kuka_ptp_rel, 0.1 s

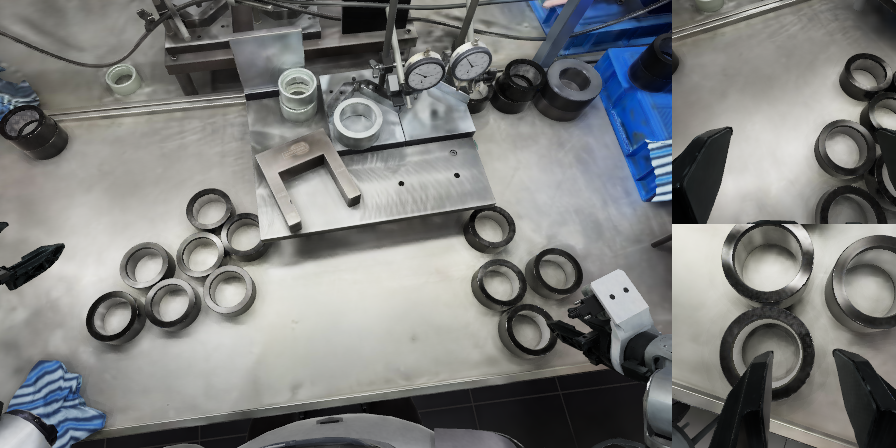R joints 38 -59 -63 -27 26 65 70, 140 -340 79, 49 18 -85, 32 -95 -2, 35. L joints -36 80 22 25 -13 51 -84, 302 347 175, 71 -39 -59, -46 -89 3, 81. Camera 81 -16 645, 39 -4 -92, -11 -99 0

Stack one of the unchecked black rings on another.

R: PTP_REL {A1 -0.60, A2 0.87, A3 1.59, A4 -0.09, A5 -0.45, A6 -0.85, A7 -1.31}
R: GRIP(34.3)
